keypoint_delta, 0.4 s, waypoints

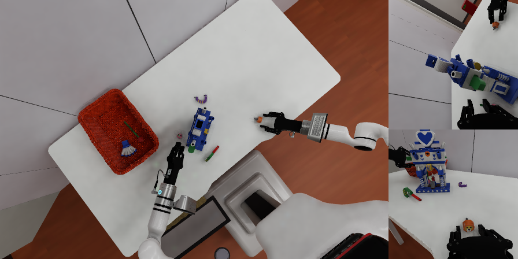R 297 802 111, -83 50 25, 28 -1 96, 43. L -54 701 0, 24 33 91, 32 86 -40, 26. Camera 825, 0 100 9, 100 0 0

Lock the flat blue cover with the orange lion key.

R488506504501499504499501496 L500500500502504498499496502
